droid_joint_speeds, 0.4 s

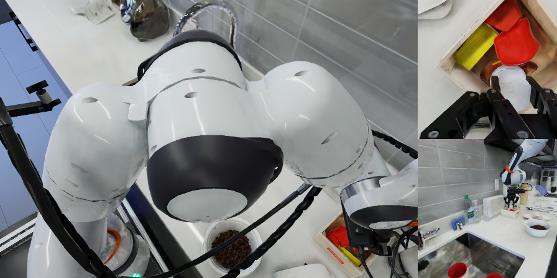R joints -30 29 -3 -112 0 146 10, 540 -347 75, 6 -7 -100, 68 74 -1, 35. Camera 90 -270 805, 34 47 -82, 81 -59 0

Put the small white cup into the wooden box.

[0.01, 0.01, 0.00, 0.01, -0.01, -0.01, 0.01, 0.44]
